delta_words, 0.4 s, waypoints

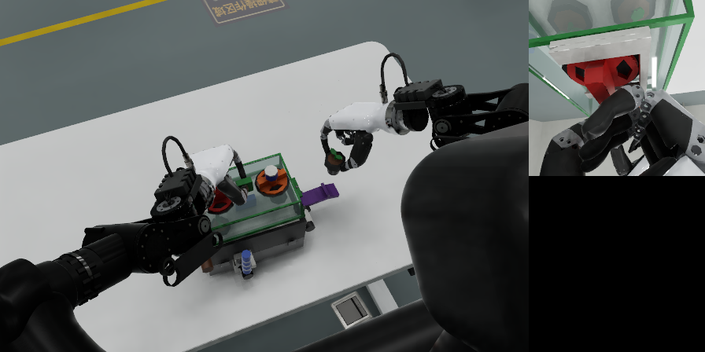R 131 792 571, -54 75 -38, -57 1 82, 36, tips -68 110 187, -75 170 205, -73 119 151, -92 124 140, -112 129 130. L -34 781 514, 72 67 17, -17 -6 98, 12, tips 49 119 184, 52 169 194, 53 126 143, 74 131 135, 94 134 126. Camera 968, 0 83 56, 100 0 0

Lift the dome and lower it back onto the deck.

R near 1 tipnear 1 close 36i500500500 L left 27 up 26 near 8 tipaway 6 ccw 1 tipright 15 close 12i500500500
